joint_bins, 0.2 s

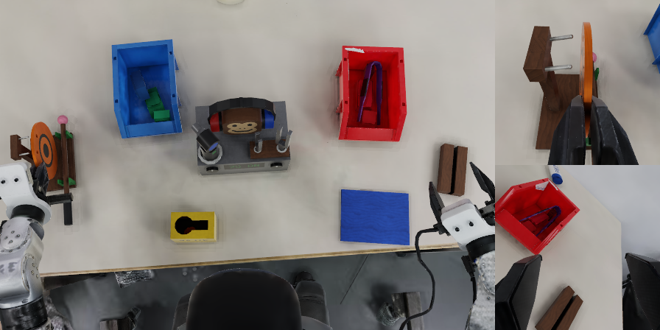R joints 23 -53 -47 -17 27 4 38, 259 -329 182, 95 17 -26, 30 -74 60, 62. L joints -3 58 33 -7 -58 49 -1, 311 360 106, 86 11 -50, 13 -99 1, 5. Camera 89 -1 922, 26 0 -97, -2 -100 0

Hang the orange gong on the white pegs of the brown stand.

128 128 128 128 128 128 128 194 128 129 129 129 128 128 127 0
